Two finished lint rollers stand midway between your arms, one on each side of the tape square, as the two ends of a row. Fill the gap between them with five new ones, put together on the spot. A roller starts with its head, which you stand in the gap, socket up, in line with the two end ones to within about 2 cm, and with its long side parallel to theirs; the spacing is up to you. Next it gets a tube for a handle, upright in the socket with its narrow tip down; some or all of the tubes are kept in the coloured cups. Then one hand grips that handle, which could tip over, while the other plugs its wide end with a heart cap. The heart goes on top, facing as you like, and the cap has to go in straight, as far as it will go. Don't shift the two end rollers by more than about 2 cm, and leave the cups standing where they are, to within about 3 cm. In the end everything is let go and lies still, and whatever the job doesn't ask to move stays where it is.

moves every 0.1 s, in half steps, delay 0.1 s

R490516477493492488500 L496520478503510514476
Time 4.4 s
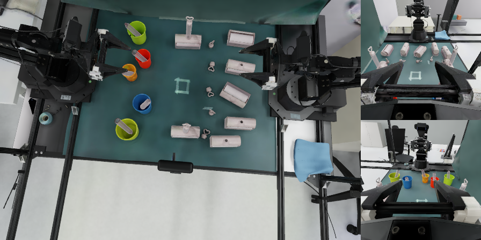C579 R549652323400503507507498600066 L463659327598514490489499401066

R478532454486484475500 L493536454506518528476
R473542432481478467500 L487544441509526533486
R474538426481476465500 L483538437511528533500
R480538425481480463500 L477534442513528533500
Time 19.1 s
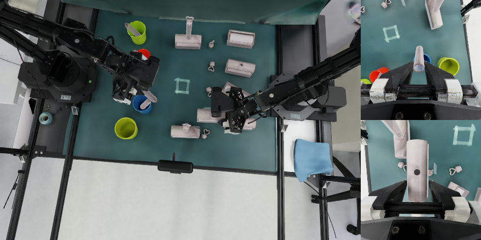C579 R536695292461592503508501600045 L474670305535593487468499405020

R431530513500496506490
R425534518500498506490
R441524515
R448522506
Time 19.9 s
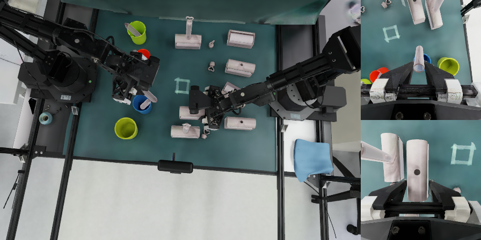C579 R521705296459591503507500600045 L474670305535593487468499405020

R470510496
R472508496
R474506496
R474508496
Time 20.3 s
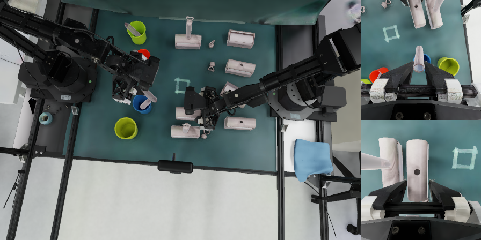C579 R519708296459591503507500600045 L474670305535593487468499405020

R474508498
R478504496
R482500497
R486496495
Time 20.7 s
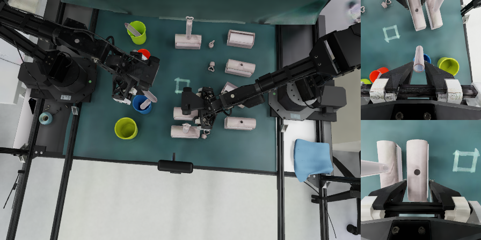C579 R517709296459591503507500600045 L474670305535593487468499405020

R488494495
R488494495
R488496495
R490496497
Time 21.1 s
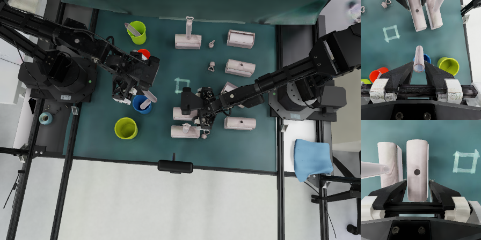C579 R516709296459591503506500600045 L474670305535593487468499405020

R494498498
hold
hold
hold
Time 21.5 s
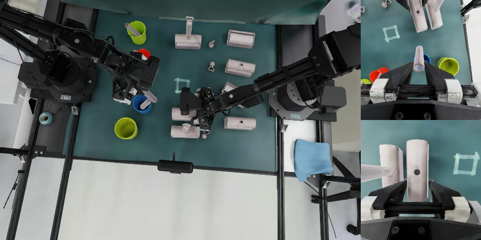C579 R515709296458591502506501600045 L474670305535593487468499405020

hold
R500512502
R500522502
R500524504
R504528506
R506524506500500500490
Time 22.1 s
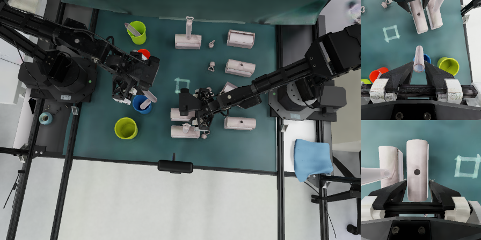C579 R514711296457590502505501600045 L474670305535593487468499405020

R508522505
R510524503
R512526503
R512524503
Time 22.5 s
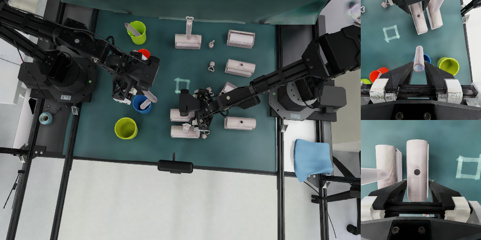C579 R514714296456590501505501600045 L474670305535593487468499405020

R510516503
R510512503
R510508505
R510506503
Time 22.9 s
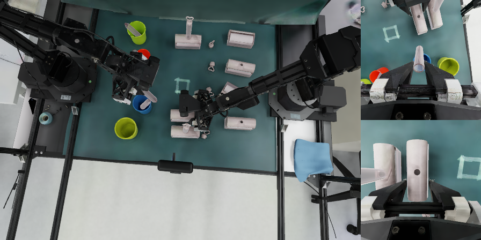C579 R514715296456590501504501600045 L474670305535593487468499405020

R510506503
R510506503
R508506503
R506504502
R502502502
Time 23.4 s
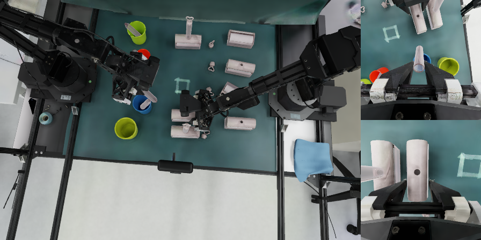C579 R515716296457590502505501600045 L474670305535593487468499405020

hold
hold
hold
R500500500500500498514
R500498498500500500505
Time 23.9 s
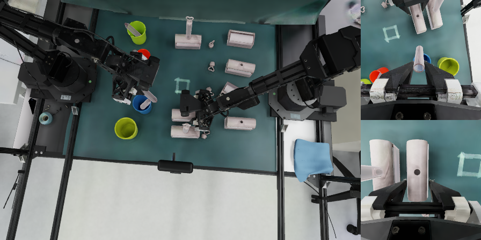C579 R515716296457590502506501600045 L474670305535593487468499405020

hold
hold
hold
hold
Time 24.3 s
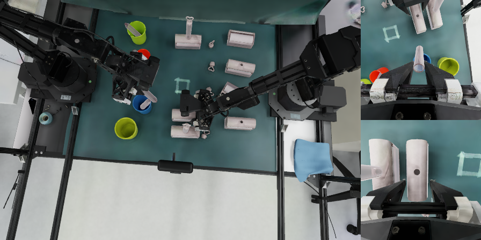C579 R515716297458591502505500600050 L474670305535593487468499405020

hold
R510470501
R522442500
R530424502502498500500
R533440516508486495500
R534462527515476491500
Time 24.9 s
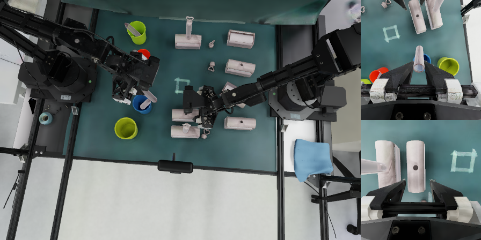C579 R519706298458591503503498600050 L474670305535593487468499405020

R528486546519472489500
R525498558521470486500
R523506562519468485500
R525508560519466483500
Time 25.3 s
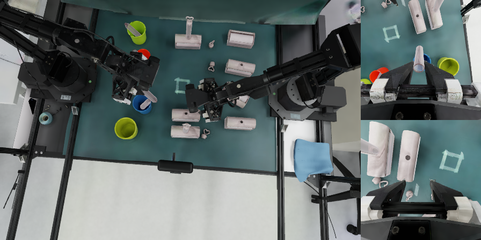C579 R522705306464593507482486597050 L474670305535593487468499405020

R526508558517466481500
R528508558517464481500
R525508560513464481500
R521508561511464483500
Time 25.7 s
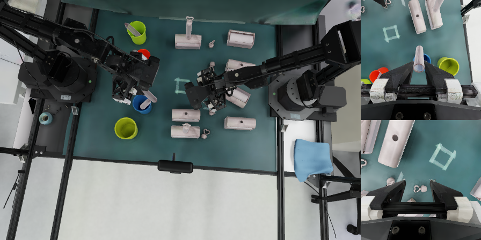C579 R526706316474596510457479588050 L474670305535593487468499405020

R523510560509464481500
R523510558509464481500
R522512556507462481500
R520512555503462482500
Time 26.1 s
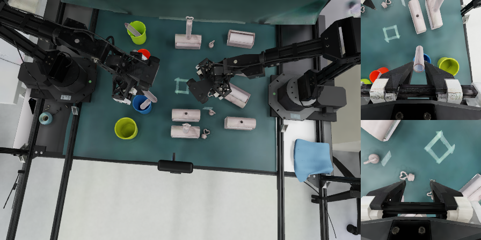C579 R531708327482598510435480573050 L474670305535593487468499405020

R520512555501462482500
R518512555501462482500
R514512547499468484500 L527510492
R511510541497474488500 L553520484
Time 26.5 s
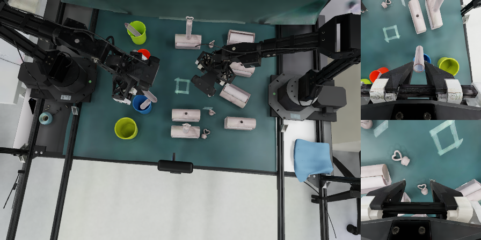C579 R534709337490599508417487555050 L475670305535593487468499405020

R511508535495476490500 L573524478
R508506525497482492500 L557516482
R508506525497482492500 L559516483
R508508525495478490500 L567518481502500500490
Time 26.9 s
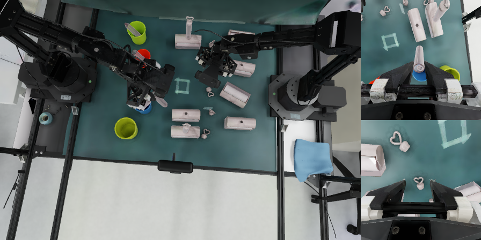C579 R536710342494600506410492543050 L486675301535593487468499405020

R510510529493478490500 L571518481
R510508525495484492500 L559516483
R510508521496486494500 L545516487
R507506515496486494500 L533520491
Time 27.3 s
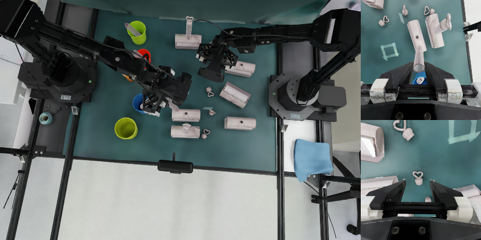C579 R538711347497600504405496532050 L496679298534593488468499405020

R505506516496488496500 L526518494
R505504514496490496500 L522514496
R507506510496492496500 L518508497
R505504508496492496500 L514506499
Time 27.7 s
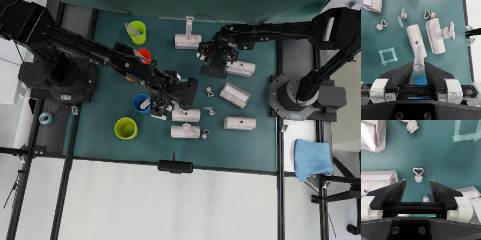C579 R539711349498600502403498525050 L499684297533593488468499405020

R502504506496492496500 L514504499
R505504508496494496500 L516504499
R504504506496494496500 L514504499
R502504504498494496500 L512500499
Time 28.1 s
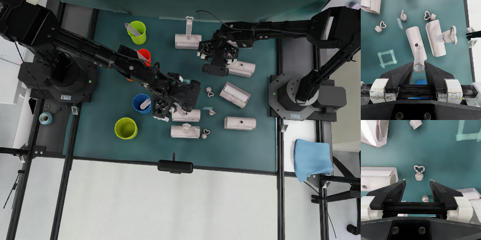C579 R539712351500600501402499521050 L501686296533593488468499405020

R502504502 L508496501
L506492502
R502504500 L504492502
R500504498 L504490502
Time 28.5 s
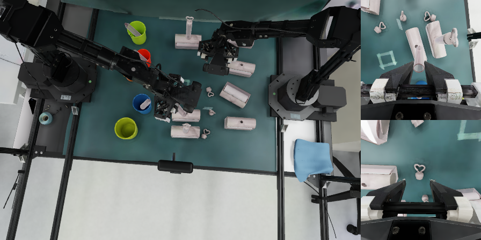C579 R539712351500600501402500520050 L502687296533593488468499405020

L504490502
L504490502
L502492502
L502492502
L500494504
L500494502
L500494502
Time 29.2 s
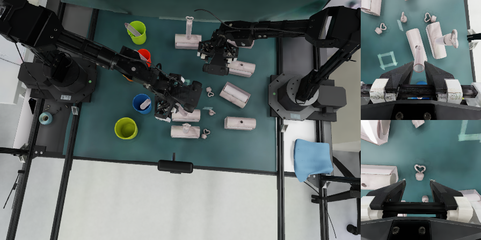C579 R539712351501600500402501519050 L502687296534593488468499405020

L500496500
L500494500
L500496500
L500496500
L500494502
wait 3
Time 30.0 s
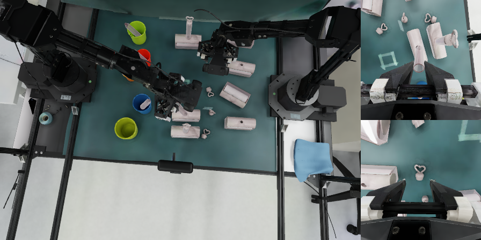C579 R539712351501600500402501519050 L502686296535593488468499405020

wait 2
R504518500498504500494 L502502504
R508534501498508500494 L505500508502498500490
R510538503500510500500 L507500510
R510538501500508498500 L506498506
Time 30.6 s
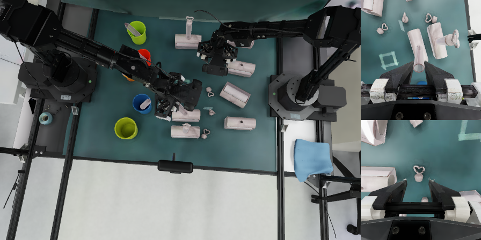C579 R539715352500600500402500521045 L503686297535593488468500405020

R508534497 L504502502
R510530497 L504502502
R508528497 L502504500
R510524497
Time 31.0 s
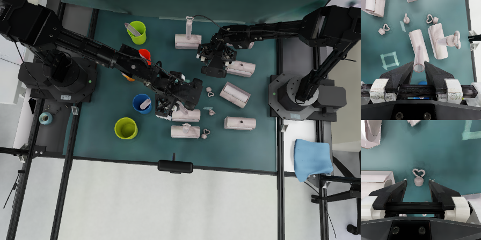C579 R539720352500600500403500522045 L503685297535593488468500405020

R510518499 L500504500
R506516500 L500504500
R500516500 L502504502
R498516500
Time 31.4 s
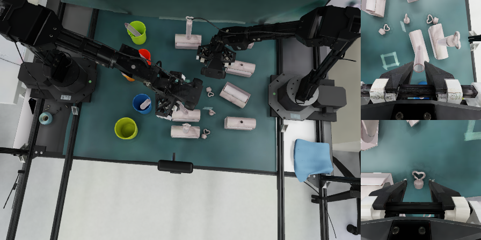C579 R539722352501600500403501523045 L503685297535593488469500405020

R496510502 L500504500
R498504504 L500506500
L500504500
L500504500
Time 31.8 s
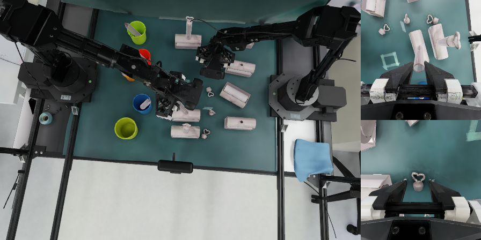C579 R539723352501600499403501523045 L503685297535593489469500405020

hold
hold
hold
hold
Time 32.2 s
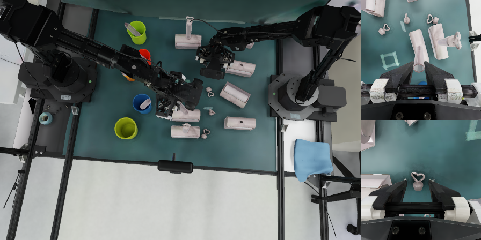C579 R539723352501600500403501523045 L503686297535593489469500405020

hold
L500508500
L498514500
L496514500
L494518500
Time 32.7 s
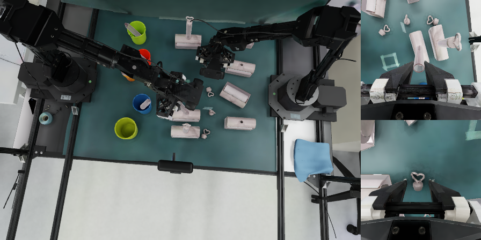C579 R539723352501600500403501523045 L504686297536593488469500405020

L494518500
L492520501
L492520501
L490518503
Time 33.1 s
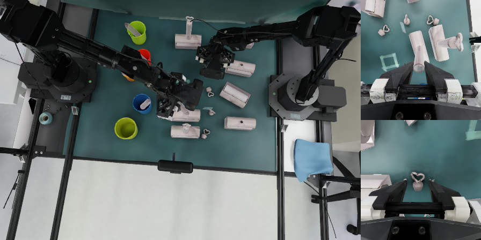C579 R539723352501600500403501524045 L504687297536593488469500405020

L488516505
L486514503
L484514503
L484512505
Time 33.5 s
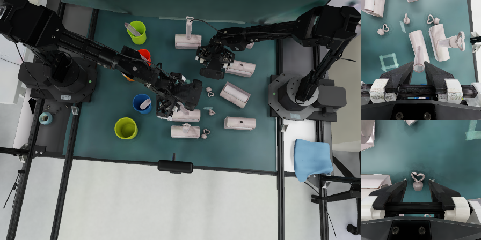C579 R539723352501600500403501524045 L503688297537592488469500405020

L484512503
L486512503
L486512503
L488510503
L486510501
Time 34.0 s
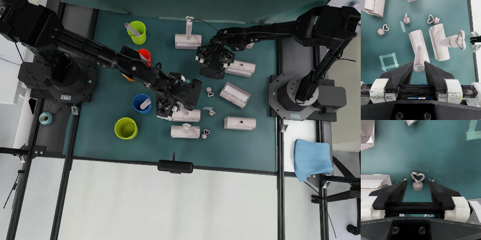C579 R539723352501600500403501524045 L503688298537592488469500405020

L488512501
L492510503
L498504498
L498504500
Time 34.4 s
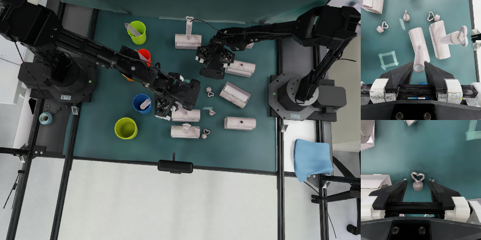C579 R539723352501600500403501524045 L502689298536593488469500405020

L498504498
L498504500
hold
L498504502
hold
L508502497503500512490
L516500495506500524490
L521500490508500531490
L523498490510500531490
L518500495508500521490
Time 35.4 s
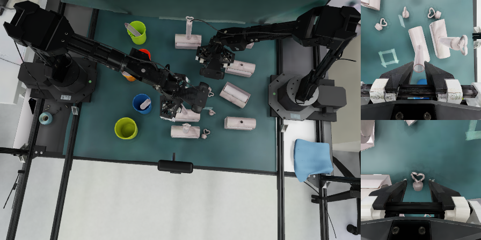C579 R539723352501600500403501524045 L505688297521597493469500405020

L516502495505500518490
L516502495505500518490
L518502495505500518490
L518502495505500518490
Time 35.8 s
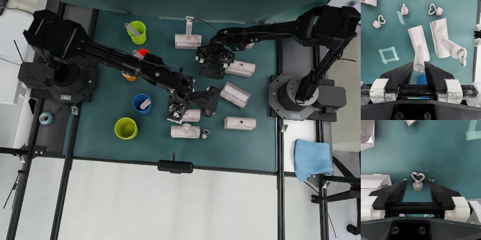C579 R539723352501600500403501524045 L507688296510599497470500405020

L518502495505500518490
L517502493505502518490
L516502495503500512490
L510500495500500506490
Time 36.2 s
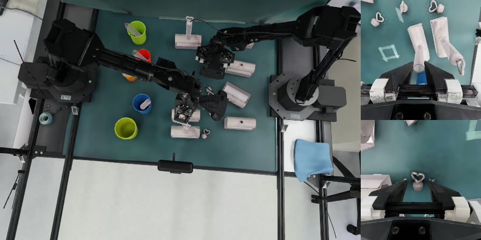C579 R539723352501600500403501524045 L509688296500600500470500405020

L506502498
L506502498
L506502496
L504502498
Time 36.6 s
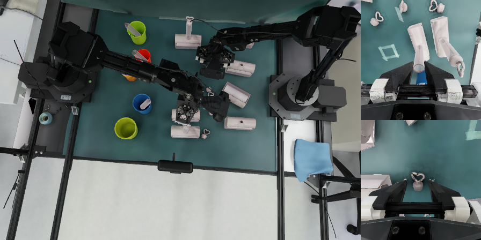C579 R539723352501600500403501524045 L510688296499600500470500405020

L504500496
L506502496
L504500498
L504502496
L504502498
L506502498
L506502498
L504502496
L504496496
L504488498
L504480498498502496490
L502476500497502492490
L494476502492502479490
L486474505487502467490
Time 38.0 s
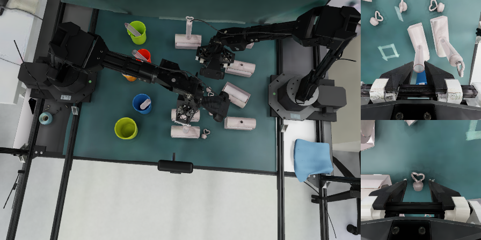C579 R539723352501600500403501524045 L509688296501600500470500405020

L482476505487502463490
L484476505487500465490
L486476505490500469490
L494476502492500477490
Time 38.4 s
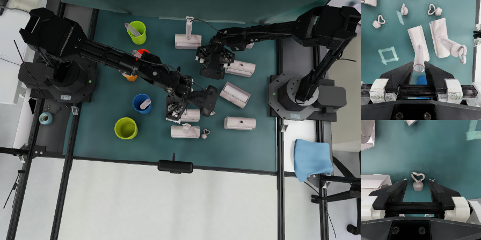C579 R539723352501600500403501524045 L505688297519598493470499405020

L496476502492500479490
L496478502492502477490
L494482502492500475490
L496480502492500477490
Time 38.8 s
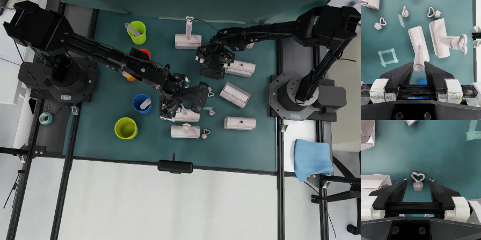C579 R539723352501600500403501524045 L503689298528595490469499405020

L500480500495500484490
L504480500497500490490
L506478500497500492490
L506478500498500494490
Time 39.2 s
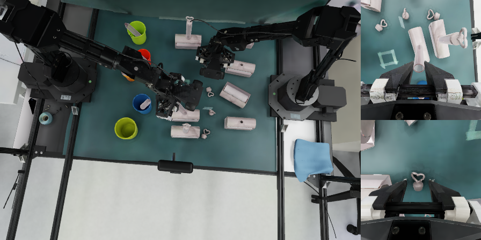C579 R539723352501600500403501524045 L502689298532594489469499405020

L508478499498500494490
L508478499498500494490
L508480499498500494490
L506484500
L506486500
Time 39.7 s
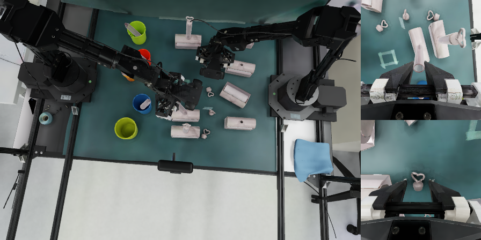C579 R539723352501600500403501524045 L502687298533594488470499405020

L506492502
L506492500
L504496500
hold
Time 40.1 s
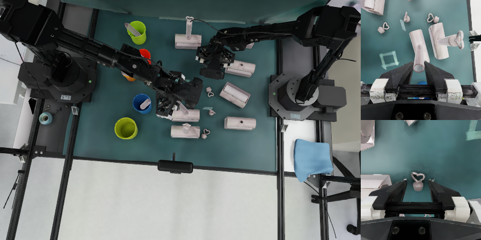C579 R539723352501600500403501524045 L503686298535593488470499405020

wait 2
L500502500
L498504498
L498506496
L496506496
L496510496
L494514498
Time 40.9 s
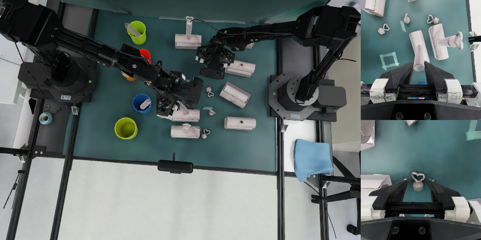C579 R539723352501600500403501524045 L503686298535593488469499405020

L494518500
L492522499
L490520499
L488520501
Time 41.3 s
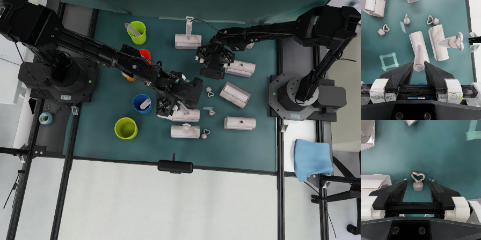C579 R539723352501600500403501524045 L503687298536592487469499405020

L484520503
L484516501
L486510501
L490508503
